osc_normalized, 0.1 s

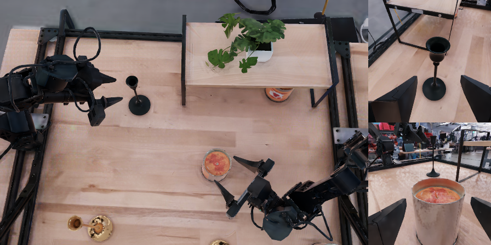R -75 -104 82, 60 79 -11, 80 -60 1, 79. L 112 204 153, 33 -76 -57, -92 -40 0, 53. Camera -263 0 999, 33 2 -94, 5 -100 0

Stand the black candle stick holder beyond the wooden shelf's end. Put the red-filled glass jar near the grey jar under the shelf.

[0.026, 0.030, -0.052, 0.000, 0.000, 0.000, -1.00, 0.021, -0.042, -0.005, 0.004, 0.003, 0.015, -0.18]
